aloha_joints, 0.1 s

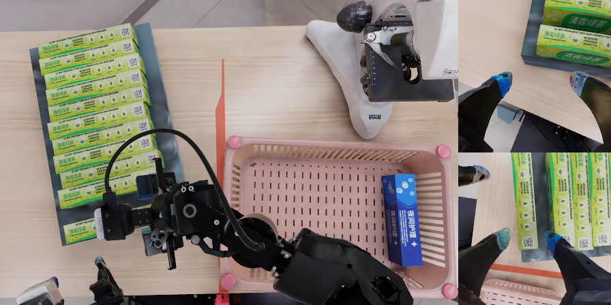R joints 52 5 -76 65 42 38 -46, 265 126 149, -6 54 -84, 99 14 1, 49. L joints 49 -13 -7 118 -23 21 21, 168 252 124, 67 27 -69, 37 -93 0, 79. Camera 292 -18 714, 13 -1 -99, -3 -100 0
[0.850, -0.222, -0.126, 2.064, -0.400, 0.358, 0.369, 0.85, 0.910, 0.083, -1.324, 1.131, 0.733, 0.663, -0.800, 0.53]

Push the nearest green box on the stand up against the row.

[0.850, -0.222, -0.126, 2.064, -0.400, 0.358, 0.369, 0.86, 0.849, 0.239, -1.286, 1.339, 0.770, 0.530, -0.865, 0.54]
